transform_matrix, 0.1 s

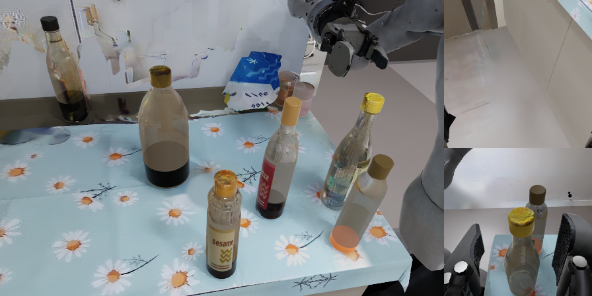R 268 -76 288, 0 99 -12, 100 0 0, 63. L 356 451 180, 90 -36 -25, -37 -93 2, 121. Camera 633 402 546, -19 -74 -65, -98 20 6
right matrix: 0.001 1.000 -0.001 0.268 0.117 0.001 0.993 -0.076 0.993 -0.001 -0.117 0.288; gripper: 0.063
left matrix: 0.244 -0.366 0.898 0.356 -0.076 -0.930 -0.359 0.451 0.967 0.020 -0.254 0.180; gripper: 0.121

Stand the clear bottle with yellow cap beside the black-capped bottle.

right matrix: 0.001 1.000 0.002 0.268 0.118 -0.002 0.993 -0.069 0.993 0.000 -0.118 0.282; gripper: 0.062
